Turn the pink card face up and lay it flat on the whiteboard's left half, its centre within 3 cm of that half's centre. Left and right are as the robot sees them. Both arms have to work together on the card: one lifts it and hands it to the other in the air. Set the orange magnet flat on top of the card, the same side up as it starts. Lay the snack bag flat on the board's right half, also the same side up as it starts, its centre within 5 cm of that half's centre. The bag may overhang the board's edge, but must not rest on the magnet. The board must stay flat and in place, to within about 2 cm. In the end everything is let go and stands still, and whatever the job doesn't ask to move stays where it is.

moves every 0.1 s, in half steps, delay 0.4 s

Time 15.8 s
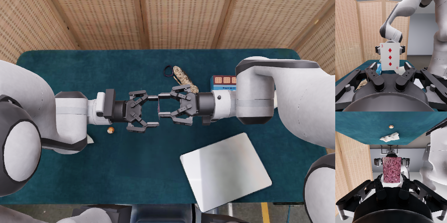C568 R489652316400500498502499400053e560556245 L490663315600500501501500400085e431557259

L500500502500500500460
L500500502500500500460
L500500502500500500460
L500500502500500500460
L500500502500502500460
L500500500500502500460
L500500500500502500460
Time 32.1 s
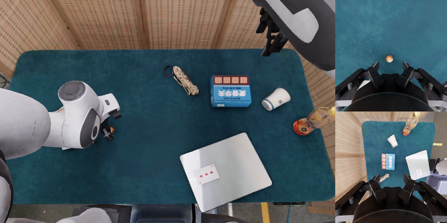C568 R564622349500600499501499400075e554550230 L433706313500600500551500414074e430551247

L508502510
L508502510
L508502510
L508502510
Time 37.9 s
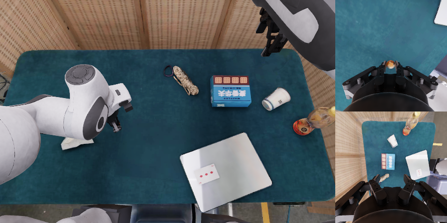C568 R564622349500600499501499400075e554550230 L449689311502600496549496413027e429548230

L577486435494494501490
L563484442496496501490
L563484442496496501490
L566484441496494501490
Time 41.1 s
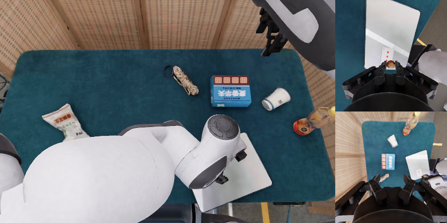C568 R564622349500600499501499400075e554550230 L533695268508598481548480415027e453554240

L497530508
L494524509503496505490
L495520507505496505490
L495518507505498505490
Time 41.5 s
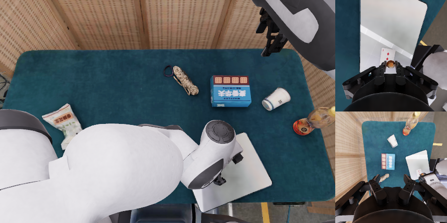C568 R564622349500600499501499400075e554550230 L533704268507598480549479415027e458557246

L495518505505498505490
L495516505503498505490
L493514505503498505490
L493508507505498505490
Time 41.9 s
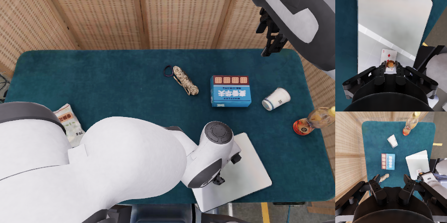C568 R564622349500600499501499400075e554550230 L534708268507598480549479416027e460560249

L493502507505498505490
L493498507506498503490
L495496505506498503490
L493496505505498505490
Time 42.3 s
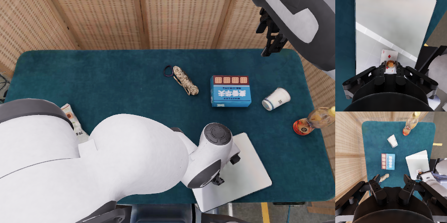C568 R564622349500600499501499400075e554550230 L534711268507598479549478416027e462561251

L491496503503498505490
L491496503503498505490
L491496503503498505490
L491496503503498505490
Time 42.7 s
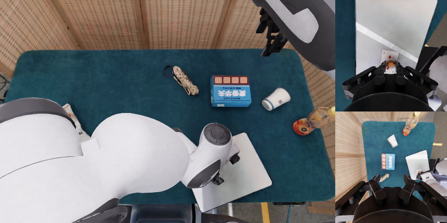C568 R564622349500600499501499400075e554550230 L534711268508598480549479416027e462561251

L491496503503498505490
L491496503503500505490
L493494503
L494494501
L496494501
L496494501
L496492501502500502540
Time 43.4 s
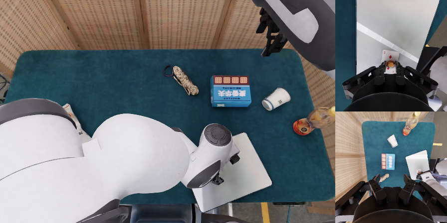C568 R564622349500600499501499400075e554550230 L534711268507598481550480416027e462561251

L496492501502500502540
L496492501502500502540
L496492501502500502540
L496492501502500502539
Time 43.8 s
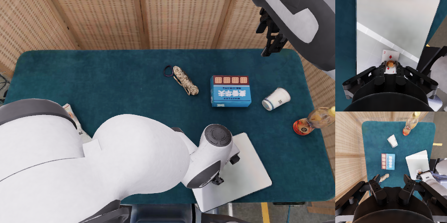C568 R564622349500600499501499400075e554550230 L533711268507598481550480416028e462561251

L496492501502500502530
L496492501502500502522
L496492501500500502513
L496492501500500500505
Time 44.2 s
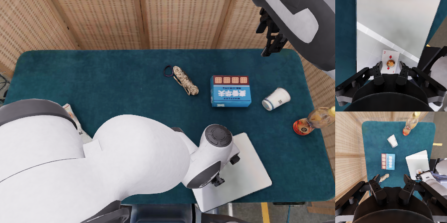C568 R564622349500600499501499400075e554550230 L533711268506598481550481416063e463561251

L496492501
L496492501
L496492501
L496492501
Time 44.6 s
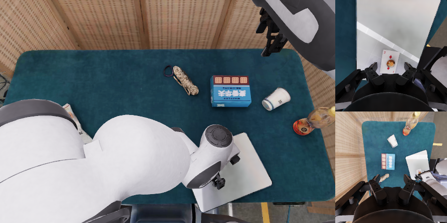C568 R564622349500600499501499400075e554550230 L533711268506598481550481416084e463561251

L496492501
L496492501
L494494501
L494448499500502502500
L492404497500504502500
L484370509502512500500
L477352524504518499500
L459384546504522499500
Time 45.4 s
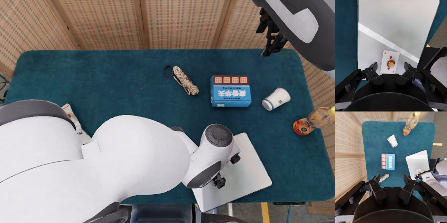C568 R564622349500600499501499400075e554550230 L534710269506598482550481416084e460559248

L445426559504522499500
L437466566502522498500
L449494548500516500500
L448508550500516500500
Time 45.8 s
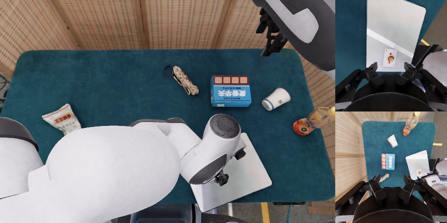C568 R564622349500600499501499400075e554550230 L532692273505598483545483412084e453554241

L448510554500516500500
L444508565500518500500
L452508552500514502500
L451506556502516502500
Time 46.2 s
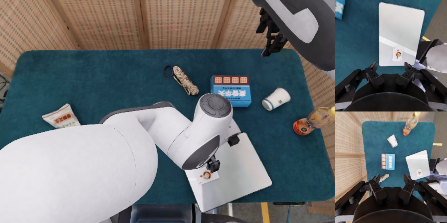C568 R564622349500600499501499400075e554550230 L525686283505599485539484409084e447551237

L451506560502518502500
L447504568502520502500
L459504556500516502500
L453504557500516502500
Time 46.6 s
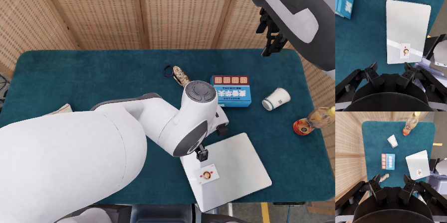C568 R564622349500600499501499400075e554550230 L517687292505599485534485407084e446551239

L447506556500518500500
L438508560500520500500
L451508548500516502500
L442508542500516502500
